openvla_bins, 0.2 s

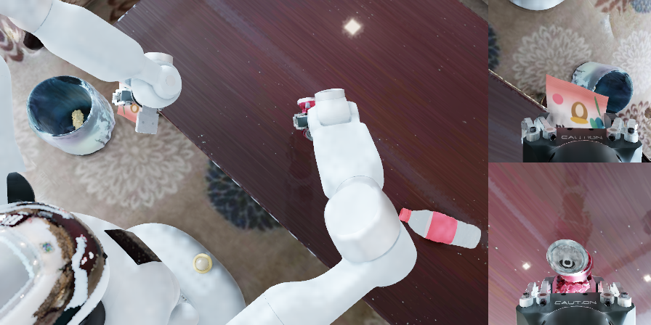R 166 -112 1279, -5 -10 99, -99 15 -3, 51. L -276 -146 1266, -35 3 94, -93 -9 -35, 75. Camera 1765, 0 -24 -97

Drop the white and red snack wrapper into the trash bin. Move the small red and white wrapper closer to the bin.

106 122 133 128 126 111 66 83 113 139 128 116 130 111
